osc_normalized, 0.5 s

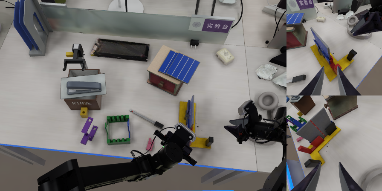R 300 -325 91, 40 67 -62, 61 -70 -36, 39. L 251 -148 109, 65 -60 -47, -68 -74 1, 29. Camera 1 0 953, 44 0 -90, -1 -100 -1

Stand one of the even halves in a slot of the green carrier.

[0.361, 0.010, 0.042, 0.304, 0.117, -0.463, 0.08, 0.058, -0.097, 0.090, 0.022, 0.019, 0.553, 0.46]
